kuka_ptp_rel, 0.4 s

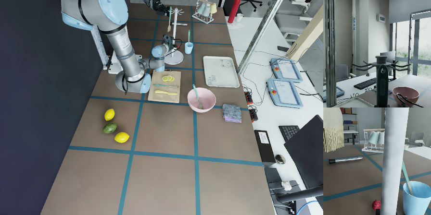R joints 17 -44 66 -2 81 14, 412 152 128, 40 84 -36, 90 -43 0, 19. L joints -11 -91 -146 21 -305 168, 359 202 357, 68 -73 -7, -73 -68 0, 13. Camera 405 -1138 1005, -4 57 -82, 100 8 1

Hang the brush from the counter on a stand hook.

R: GRIP(0.3)
L: PTP_REL {A1 -0.44, A2 -0.80, A3 0.42, A4 0.55, A5 0.36, A6 -0.31}
L: GRIP(0.0)
